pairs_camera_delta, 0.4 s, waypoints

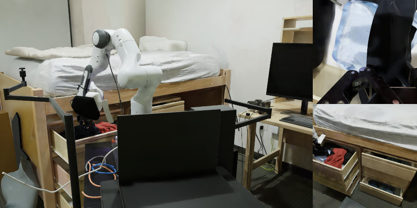R -506 172 1768, -16 93 33, 81 31 -49, 46. Camera 133, 0 -97 -24

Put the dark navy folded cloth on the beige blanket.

position x=+21 y=-136 z=-56 rotation rx=+2.3 ry=+0.6 rz=+2.2 grip=-38
